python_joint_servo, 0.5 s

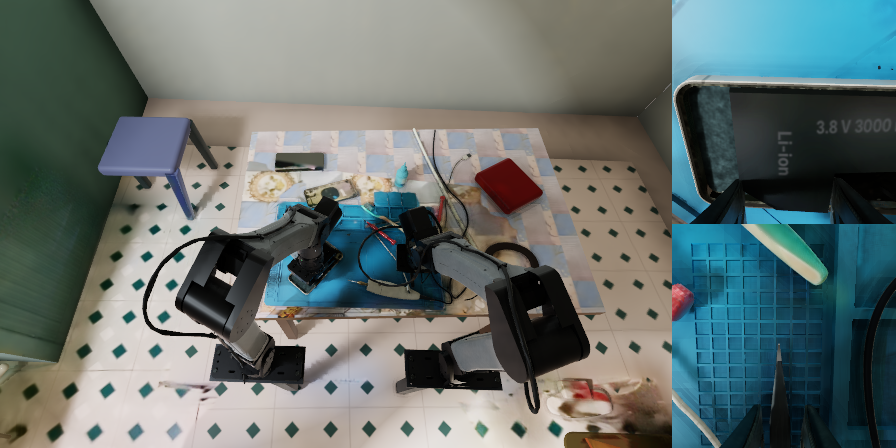R joints 20 84 36 -26 7 19, 259 -147 20, 31 -2 -95, 0 -100 2, 20. L joints -27 93 50 -51 2 -79, 211 106 28, -8 0 -100, 79 -61 -6, 43. Camera -92 36 865, 47 2 -88, 3 -100 -1
right.servo_j([0.354, 1.461, 0.630, -0.454, 0.120, 0.330])
right.gripper.move(0.020)
left.servo_j([-0.470, 1.625, 0.880, -0.888, 0.038, -1.384])
left.gripper.move(0.043)

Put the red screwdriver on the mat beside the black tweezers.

right.servo_j([0.383, 1.540, 0.956, -0.762, 0.063, 0.099])
right.gripper.move(0.027)
left.servo_j([-0.454, 1.547, 0.932, -0.973, 0.029, -1.298])
left.gripper.move(0.028)
